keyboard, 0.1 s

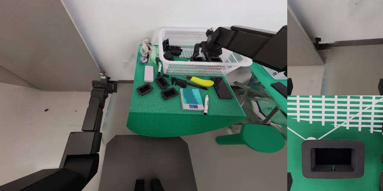R 379 389 521, 2 94 34, 100 -2 -2, 99. L -250 509 388, -10 54 84, 99 17 1, 99. Base. Camera 460, 0 87 50, 100 0 0

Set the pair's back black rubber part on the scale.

R> f3 L> x1
